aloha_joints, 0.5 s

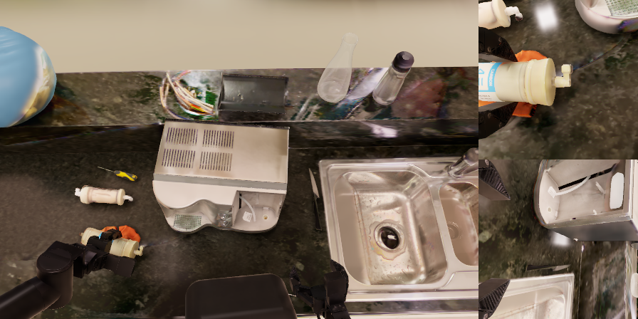R joints 58 -11 -3 -143 -8 23 2, 268 -223 131, 80 13 -58, 14 -99 -1, 103. L joints -7 81 -50 -115 -22 20 -29, 352 372 36, 38 -7 -92, -88 29 -38, 56. Camera 37 -3 1291, 44 -2 -90, -2 -100 1
[-0.128, 1.405, -0.864, -2.000, -0.383, 0.345, -0.513, 0.54, 1.017, -0.197, -0.053, -2.488, -0.136, 0.400, 0.042, 1.00]

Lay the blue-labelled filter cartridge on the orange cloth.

[-0.127, 1.404, -0.864, -1.996, -0.383, 0.347, -0.513, 0.72, 1.017, -0.197, -0.053, -2.488, -0.136, 0.400, 0.042, 1.00]
